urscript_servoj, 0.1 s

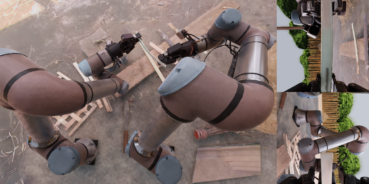R joints 61 -56 77 -24 -54 -87, 485 -170 274, -42 91 -3, 0 4 100, 49. L joints 62 -55 118 -242 -114 -87, 603 -57 276, 63 -78 -1, 2 3 -100, 22. Camera 178 -109 837, 24 5 -97, 7 -100 -4
servoj([1.0622, -0.9698, 1.3493, -0.4195, -0.9495, -1.5208]) # right
rq_move(112) # right
servoj([1.0872, -0.9611, 2.0576, -4.2211, -1.9899, -1.5223]) # left
rq_move(191) # left

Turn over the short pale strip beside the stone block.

servoj([1.0145, -1.0759, 1.3822, -0.7009, -0.9870, -1.3984]) # right
servoj([1.0971, -1.0894, 2.1202, -3.9033, -1.9775, -1.4281]) # left
rq_move(255) # left
